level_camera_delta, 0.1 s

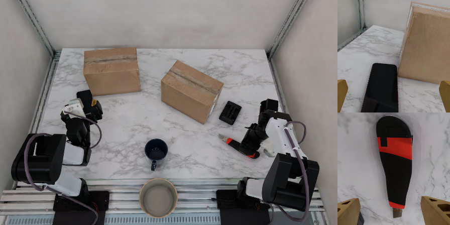R 344 905 372, -7 99 10, -53 5 -85, 61. L -333 853 508, -22 16 96, 96 -14 24, 93. Camera 973, 2 87 49, 100 -3 0

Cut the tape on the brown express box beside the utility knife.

R503508490491498493501 L500500500
